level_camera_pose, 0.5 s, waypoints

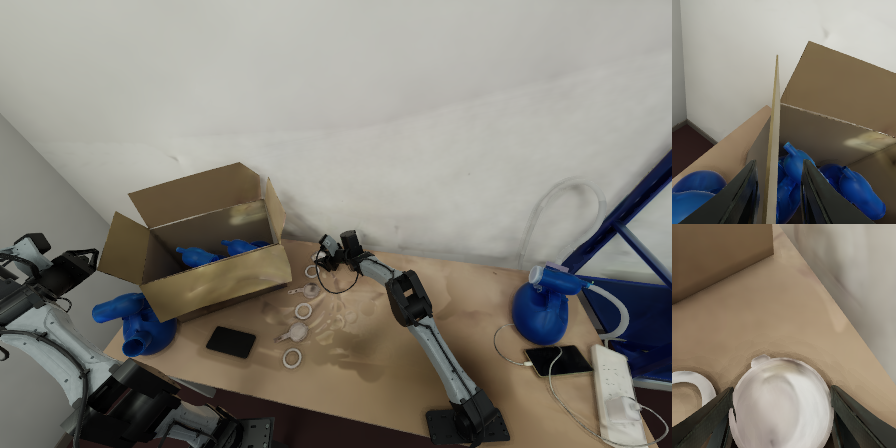R -95 865 645, -82 45 35, 41 2 91, 62. L -618 475 368, -20 36 91, 85 -40 35, 29. Camera 880, -2 72 69, 100 3 0
R476716411418545535541502591062 L346619342480536591585460535029

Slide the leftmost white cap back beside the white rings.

R476716411418545536541502591078 L345619342479537591585461535030
